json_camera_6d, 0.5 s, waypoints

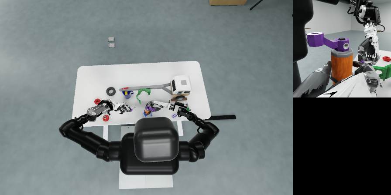R 7 91 1074, -87 46 -19, -49 -82 29, 39, tips -17 114 200, -17 170 214, -29 117 165, -49 121 160, -70 124 156. L -124 102 1133, 89 33 31, -16 -40 90, 12, tips 20 112 205, 22 157 209, 30 114 158, 51 119 153, 72 125 149. Camera 1207, 1 -35 -94
{"right": {"position": [0.007, 0.091, 1.074], "rotation": [0.022, -0.341, -0.940, -0.492, -0.822, 0.286], "gripper": 0.039, "thumb": [-0.017, 0.114, 0.200], "index": [-0.017, 0.170, 0.214], "middle": [-0.029, 0.117, 0.165], "ring": [-0.049, 0.121, 0.160], "little": [-0.070, 0.124, 0.156]}, "left": {"position": [-0.124, 0.102, 1.133], "rotation": [-0.423, 0.853, 0.307, -0.160, -0.404, 0.901], "gripper": 0.012, "thumb": [0.020, 0.112, 0.205], "index": [0.022, 0.157, 0.209], "middle": [0.030, 0.114, 0.158], "ring": [0.051, 0.119, 0.153], "little": [0.072, 0.125, 0.149]}}

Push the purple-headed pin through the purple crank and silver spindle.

{"right": {"position": [0.008, 0.092, 1.074], "rotation": [0.022, -0.341, -0.940, -0.493, -0.822, 0.287], "gripper": 0.000, "thumb": [-0.017, 0.114, 0.200], "index": [-0.017, 0.170, 0.214], "middle": [-0.029, 0.117, 0.165], "ring": [-0.049, 0.121, 0.160], "little": [-0.070, 0.124, 0.156]}, "left": {"position": [-0.064, 0.134, 1.054], "rotation": [-0.113, 0.990, -0.085, -0.108, 0.072, 0.992], "gripper": 0.000, "thumb": [0.020, 0.112, 0.205], "index": [0.022, 0.157, 0.209], "middle": [0.030, 0.114, 0.157], "ring": [0.051, 0.119, 0.153], "little": [0.072, 0.125, 0.149]}}
